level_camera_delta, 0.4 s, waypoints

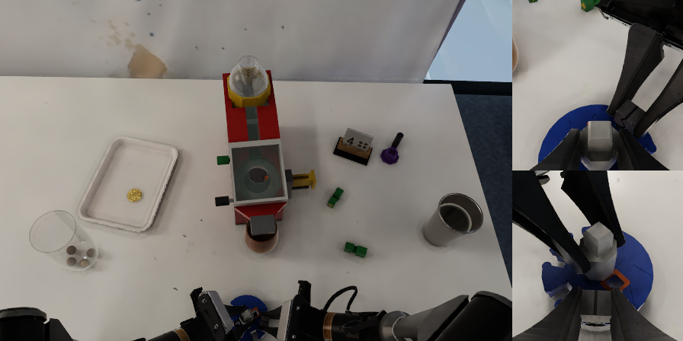R 30 810 128, -79 58 18, 22 1 97, 19. L -15 801 135, 73 54 41, 49 0 -87, 26. Camera 854, 1 86 50, 100 -1 0

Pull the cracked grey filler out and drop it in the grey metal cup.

R517500496500500500481 L500500500500500500490
